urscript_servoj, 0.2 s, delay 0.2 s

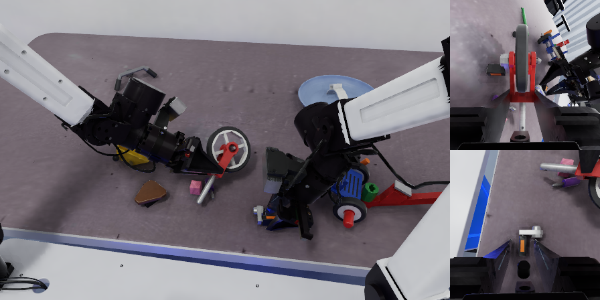R joints 25 82 36 -32 -27 -70, 181 -126 14, -6 49 -87, 99 14 1, 34. L joints -36 98 38 18 38 -23, 246 -11 51, 10 -85 -52, -54 -48 69, 34. Camera -250 -122 550, 74 13 -66, 17 -99 -1
servoj([0.4385, 1.4326, 0.6230, -0.5631, -0.4746, -1.2281]) # right
rq_move(158) # right
servoj([-0.6347, 1.7096, 0.6680, 0.3103, 0.6690, -0.4022]) # left
rq_move(155) # left

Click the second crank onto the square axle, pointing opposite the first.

servoj([0.4390, 1.4321, 0.6219, -0.5631, -0.4745, -1.2266]) # right
rq_move(255) # right
rq_move(196) # left
